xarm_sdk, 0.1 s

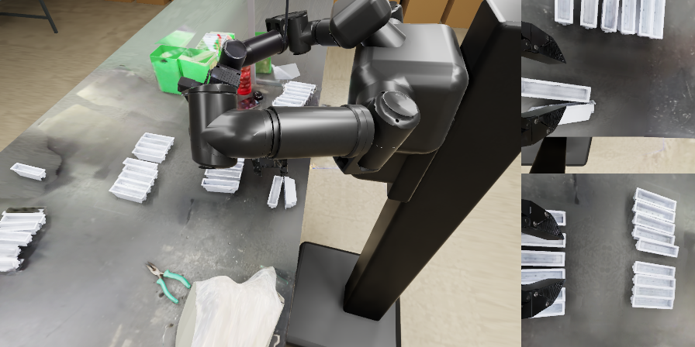R 516 -44 172, 33 6 -94, 19 -98 1, 56. L 255 12 120, 2 -38 -92, -98 -21 6, 59. Camera 82 711 893, 20 -65 -73, -96 -29 0
right.set_servo_cartesian([516.2, -43.9, 171.7, 179.7, -19.8, 11.0])
right.set_gripper_position(459)
left.set_servo_cartesian([255.1, 12.0, 120.2, 176.2, -22.2, -76.4])
left.set_gripper_position(491)

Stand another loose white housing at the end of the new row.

right.set_servo_cartesian([516.4, -43.6, 171.6, 179.6, -19.7, 11.0])
right.set_gripper_position(465)
left.set_servo_cartesian([235.1, 16.5, 88.9, 177.8, -17.9, -84.6])
left.set_gripper_position(492)
